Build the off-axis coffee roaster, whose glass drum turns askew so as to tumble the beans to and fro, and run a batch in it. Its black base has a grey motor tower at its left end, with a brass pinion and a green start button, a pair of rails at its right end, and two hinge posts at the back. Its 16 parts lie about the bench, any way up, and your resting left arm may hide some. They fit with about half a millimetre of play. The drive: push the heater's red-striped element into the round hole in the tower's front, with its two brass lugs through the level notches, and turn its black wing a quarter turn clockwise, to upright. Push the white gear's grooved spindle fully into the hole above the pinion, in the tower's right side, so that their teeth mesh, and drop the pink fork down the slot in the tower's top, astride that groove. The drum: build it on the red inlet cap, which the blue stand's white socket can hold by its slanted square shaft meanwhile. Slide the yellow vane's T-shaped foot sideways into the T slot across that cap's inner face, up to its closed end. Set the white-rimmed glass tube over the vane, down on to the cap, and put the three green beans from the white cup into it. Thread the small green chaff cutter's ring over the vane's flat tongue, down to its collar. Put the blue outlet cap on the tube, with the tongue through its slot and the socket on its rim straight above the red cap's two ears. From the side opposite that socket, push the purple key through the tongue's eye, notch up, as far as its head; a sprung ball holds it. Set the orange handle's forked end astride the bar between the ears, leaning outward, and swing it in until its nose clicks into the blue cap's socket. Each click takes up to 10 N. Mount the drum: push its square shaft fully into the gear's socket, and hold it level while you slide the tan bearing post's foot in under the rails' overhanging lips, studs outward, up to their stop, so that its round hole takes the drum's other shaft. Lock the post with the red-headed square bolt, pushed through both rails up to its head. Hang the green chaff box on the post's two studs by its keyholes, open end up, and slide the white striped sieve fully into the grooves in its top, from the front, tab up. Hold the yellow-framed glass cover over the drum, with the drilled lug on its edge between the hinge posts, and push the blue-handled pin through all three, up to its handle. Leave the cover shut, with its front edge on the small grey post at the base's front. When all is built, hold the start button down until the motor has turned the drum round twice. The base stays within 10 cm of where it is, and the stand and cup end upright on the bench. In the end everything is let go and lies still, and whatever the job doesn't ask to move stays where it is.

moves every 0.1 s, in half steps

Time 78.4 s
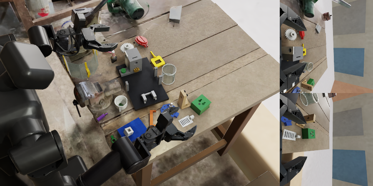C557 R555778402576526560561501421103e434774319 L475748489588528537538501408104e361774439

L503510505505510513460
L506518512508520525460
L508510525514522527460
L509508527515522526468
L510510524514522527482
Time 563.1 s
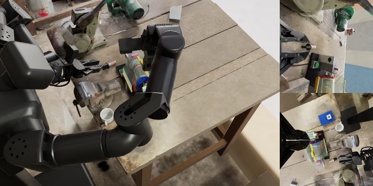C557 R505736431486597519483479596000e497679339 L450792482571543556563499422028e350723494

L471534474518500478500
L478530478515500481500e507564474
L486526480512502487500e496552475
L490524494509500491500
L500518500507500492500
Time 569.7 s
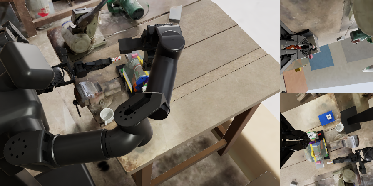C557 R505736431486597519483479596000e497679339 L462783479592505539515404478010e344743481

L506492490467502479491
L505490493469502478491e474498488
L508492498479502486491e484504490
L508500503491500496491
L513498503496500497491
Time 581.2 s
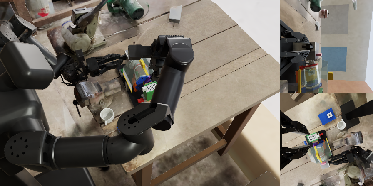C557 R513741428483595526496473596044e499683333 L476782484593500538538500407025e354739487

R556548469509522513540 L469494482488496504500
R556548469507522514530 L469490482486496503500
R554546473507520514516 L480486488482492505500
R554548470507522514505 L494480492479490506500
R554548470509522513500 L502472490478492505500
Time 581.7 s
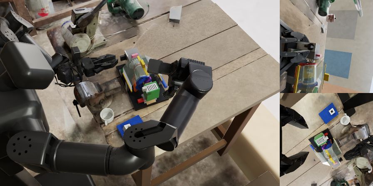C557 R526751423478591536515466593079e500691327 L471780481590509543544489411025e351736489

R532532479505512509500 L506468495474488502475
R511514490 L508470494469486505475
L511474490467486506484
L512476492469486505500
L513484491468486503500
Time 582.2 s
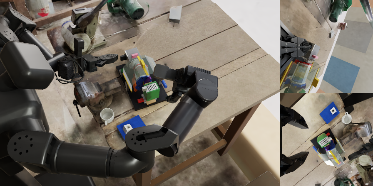C557 R530755420477589539521465591079e501694326 L472775481582528550557469424000e352733490

L513488491466486504500
L512492489466486504500
L513488491468486503500
L513492491466486504500
L513490491468486503500e518516495
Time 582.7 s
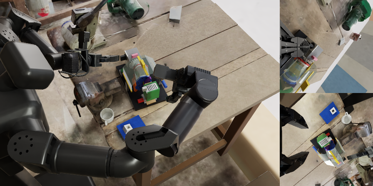C557 R530755420477589539521465591079e501694326 L474775480572550548569450448000e358735490

L513490491469486505500e519518493
L510496488465486506500
L511494490466486504500
L512490492468484503500
L512494492469484505500
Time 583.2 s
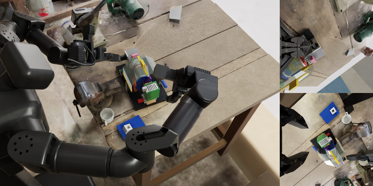C557 R530755420477589539521465591079e501694326 L476776478562568540579443475000e363738489

L514494493466486504500
L515500495466486504500
L513504495469484505500
L512514494469484505500
L512520494467486506500
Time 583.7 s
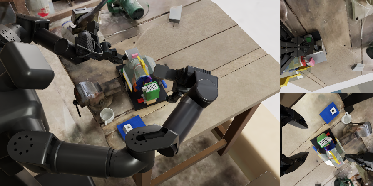C557 R530755420477589539521465591079e501694326 L478779476553581524583445504000e369741488

L511532495469486505500e515500499
L509536495473486505500e513500500
L505526497482490505500
L506518499491496500500
L504520498
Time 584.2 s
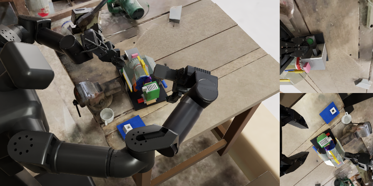C557 R530755420477589539521465591079e501694326 L480786475549586514583449521000e371741488

L498524496496500502500
L498520496e502494504
L501516497e503492505
L500514500
L500514500498498501500
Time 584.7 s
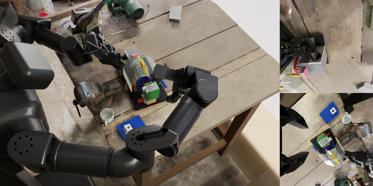C557 R530755420477589539521465591079e501694326 L480790475549586513584450522000e371741488

L499512498
L499508498
L499504498
hold
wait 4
L500506500
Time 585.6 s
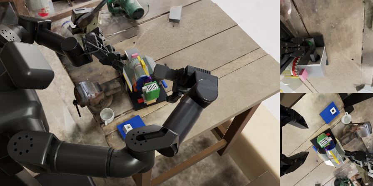C557 R530755420477589539521465591079e501694326 L480791475548587513584450523000e371742488

L500512500
L499512498
L499512498
L501514497502502499500
L499514498
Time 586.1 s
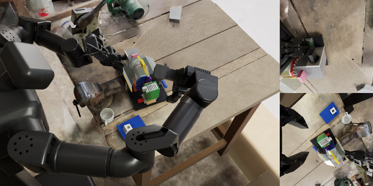C557 R530755420477589539521465591079e501694326 L480793475550586513583449522000e370742487

L494516496
L494512496
L496510497
L496508497
L496506497
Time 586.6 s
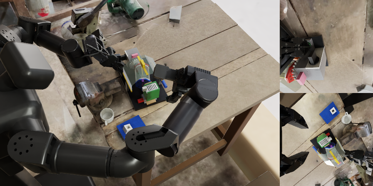C557 R530755420477589539521465591079e501694326 L480794475549586513583449521000e370743487

L496506497
L496506497
L496506497
L497504499
L497504499
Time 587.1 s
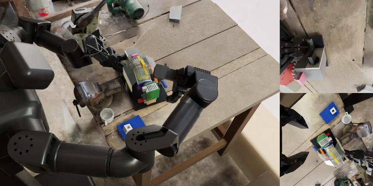C557 R530755420477589539521465591079e501694326 L480795475549586513583449521000e370743487

L497504499
L497504499
L497504499
L497504499
L497504499
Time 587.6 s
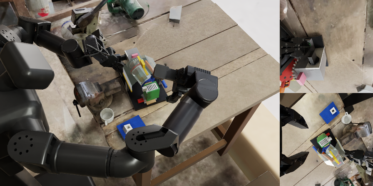C557 R530755420477589539521465591079e501694326 L480795475549586513583449521000e370743487

L497504499
hold
hold
hold
hold
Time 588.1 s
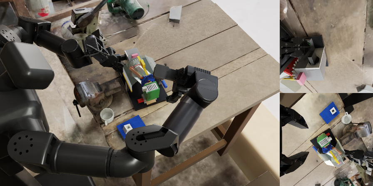C557 R530755420477589539521465591079e501694326 L480795475549586513583449521000e370743487

hold
hold
hold
hold
hold
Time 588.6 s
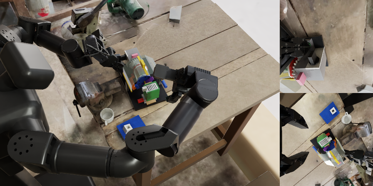C557 R530755420477589539521465591079e501694326 L480795475549586513583449521000e370743487

hold
hold
hold
hold
hold
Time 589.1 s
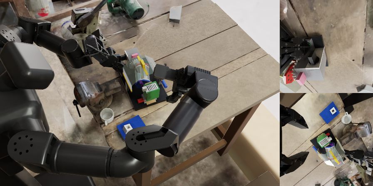C557 R530755420477589539521465591079e501694326 L480795475549586513583449521000e370743487

hold
hold
hold
hold
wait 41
L497484499
